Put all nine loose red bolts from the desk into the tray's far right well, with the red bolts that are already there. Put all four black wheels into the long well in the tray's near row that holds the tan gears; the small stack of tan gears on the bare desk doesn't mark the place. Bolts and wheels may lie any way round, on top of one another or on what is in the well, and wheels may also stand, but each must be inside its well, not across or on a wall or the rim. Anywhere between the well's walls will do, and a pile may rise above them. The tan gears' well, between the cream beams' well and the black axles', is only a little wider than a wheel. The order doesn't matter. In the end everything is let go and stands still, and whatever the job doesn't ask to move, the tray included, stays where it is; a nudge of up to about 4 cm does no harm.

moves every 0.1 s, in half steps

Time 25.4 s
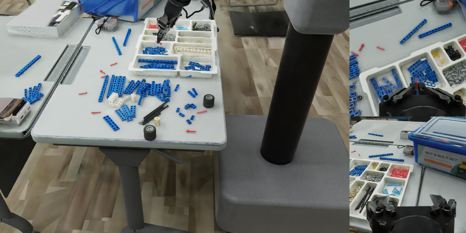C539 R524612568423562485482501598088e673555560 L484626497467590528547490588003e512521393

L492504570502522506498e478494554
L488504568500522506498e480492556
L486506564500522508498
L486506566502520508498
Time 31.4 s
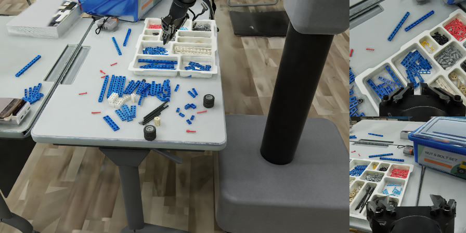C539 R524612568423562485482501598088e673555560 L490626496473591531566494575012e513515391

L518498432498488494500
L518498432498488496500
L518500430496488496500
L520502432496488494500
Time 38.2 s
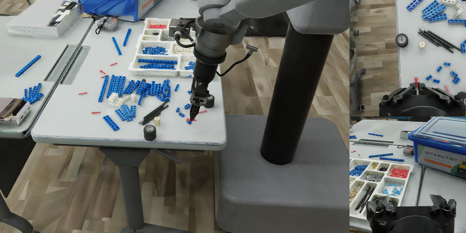C539 R524612568423562485482501598088e673555560 L508633408485599501509500600003e565507347

L494476518
L496490508e494488504
Le494490504
hold
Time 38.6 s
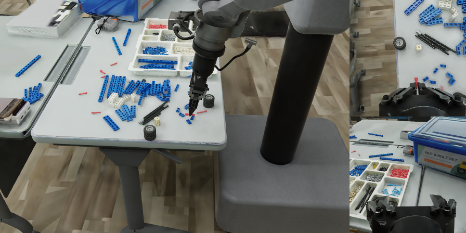C539 R524612568423562485482501598088e673555560 L507630410484599501510500600003e564505347

L502498504
L500498504
L500498504
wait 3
L496496522502506500498
L494494542502512502498
L490494558504516504498
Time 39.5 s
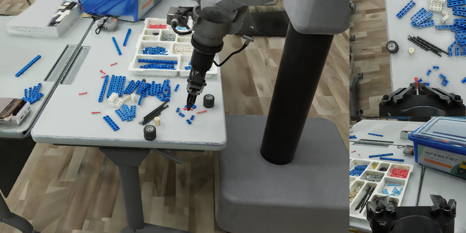C539 R524612568423562485482501598088e673555560 L506630414484599503513500599003e560503349

L492496568504518504498
L488496572504518504498e436476538
L490496574504518504498e438478540
L490496570504518504498
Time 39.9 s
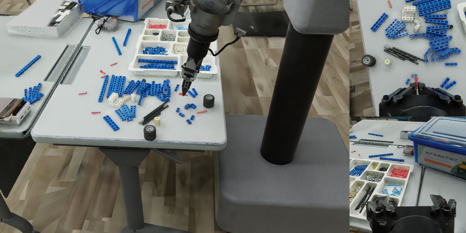C539 R524612568423562485482501598088e673555560 L503628430481598509527497596003e547499357

L492498572506518504498
L490498572504518506498
L488498572504518506498
L488496572504520504498
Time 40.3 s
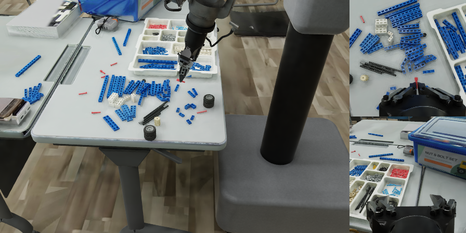C539 R524612568423562485482501598088e673555560 L502628445479597515540495592003e537498365

L486496570504518504498
L484496572504518506498
L484498572506518506498
L486498572506518504498
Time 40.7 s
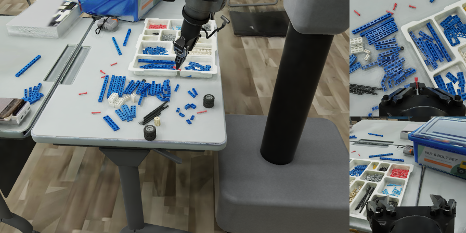C539 R524612568423562485482501598088e673555560 L499627460478595521551493585003e528498374

L484498570504516504498
L484498572504518506498
L484498572504518506498
L484498570504516506498
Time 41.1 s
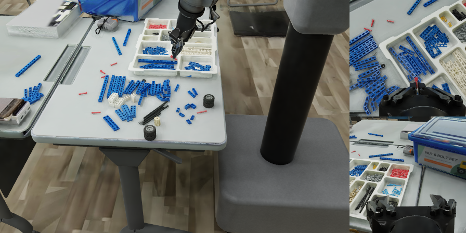C539 R524612568423562485482501598088e673555560 L497627475478594527562492578003e521499383

L484498572506518506498e472516538
L486498572506518504498e474518536
L486500570504516504498
L482498572504516506498
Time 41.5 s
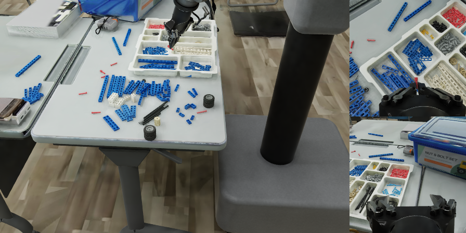C539 R524612568423562485482501598088e673555560 L494626488478592532570492571003e516501390

L484500572504518506498
L484500570504518506498
L484502570504516504498
L484502572504516504498
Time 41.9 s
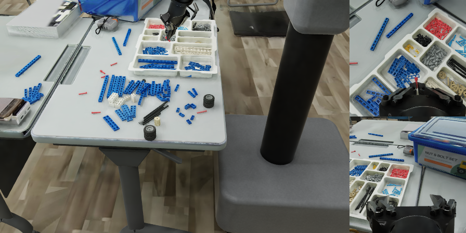C539 R524612568423562485482501598088e673555560 L492626502480590538579492561003e511503400

L482502572504518506498
L484502570504518506498
L484502570504516504498e486528538
L484504570506516504498e486532536
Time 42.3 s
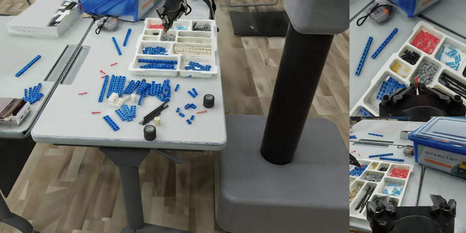C539 R524612568423562485482501598088e673555560 L490627517482589543587494549003e507506410

L482504572506516506498
L482508570504516506498
L484506572504516504498
L482510568504516504498e492538540
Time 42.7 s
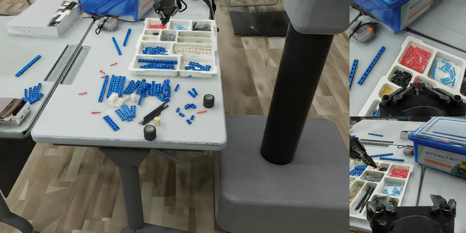C539 R524612568423562485482501598088e673555560 L488628532485586548592495538003e505510420

L480510566504516506498e494544536
L488510540504508502498
L490510534504506502498
L488512536502508504498
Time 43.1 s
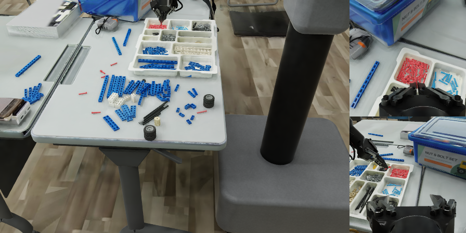C539 R524612568423562485482501598088e673555560 L485630543487584552596497528003e504517426

L492514536502508504498
L492510526502506502498e500528512
L492514514500506502498e500532504
L494514514
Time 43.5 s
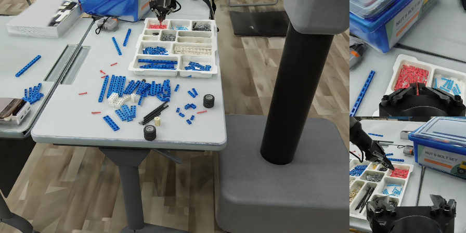C539 R524612568423562485482501598088e673555560 L484632548489584554597498523003e504521430

L494514510502502500498
L498512510502504500498
L494512506
L496512506500502502498
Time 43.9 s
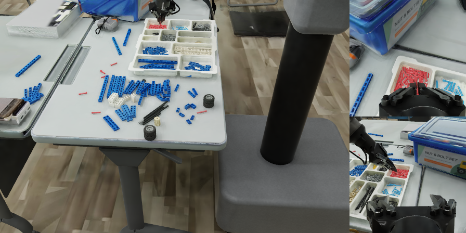C539 R524612568423562485482501598088e673555560 L484634551490583555598498521003e504523431

L496512506500504502498
L498512504
L496506502e500514498
L498504500e500512494
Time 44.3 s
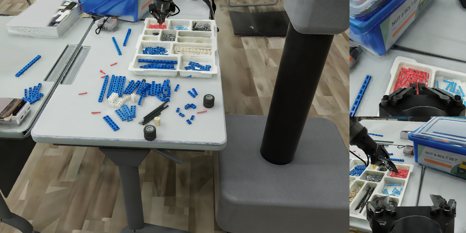C539 R524612568423562485482501598088e673555560 L484636552490583555598499519003e504525432

hold
L494500498
L494500498
L496500498
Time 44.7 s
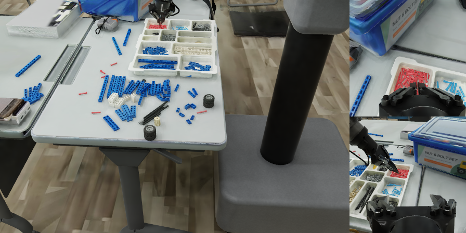C539 R524612568423562485482501598088e673555560 L484636552490583555598499520003e504526432

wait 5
L500500500500500500514
L500500500500500500510
L500500500500500500507
hold
